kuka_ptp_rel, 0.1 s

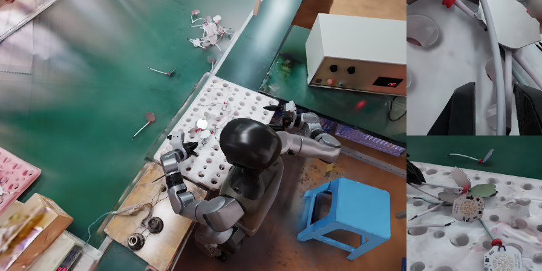R joints 61 -38 -33 0 76 -33 78, 82 -306 179, 90 43 -3, 43 -90 0, 82. L joints -52 12 -27 19 -27 56 -49, 283 -94 67, -2 -88 -47, -82 -25 51, 17. Camera -50 303 983, 30 -42 -86, -81 -58 0

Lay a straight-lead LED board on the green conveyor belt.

R: GRIP(82.0)
L: PTP_REL {A1 0.02, A2 -0.01, A3 0.00, A4 -0.17, A5 -0.03, A6 0.04, A7 0.23}
L: GRIP(11.7)
